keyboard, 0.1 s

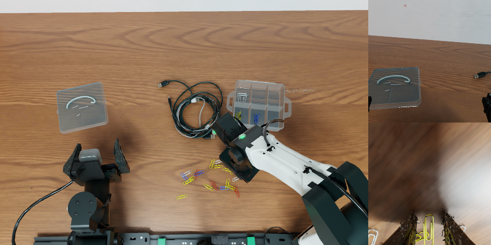R 122 884 175, 0 100 -1, 73 -1 -68, 17. L -238 731 200, -11 13 99, 99 -2 11, 86. Camera 897, -3 94 34, 100 3 0

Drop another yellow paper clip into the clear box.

R> r1
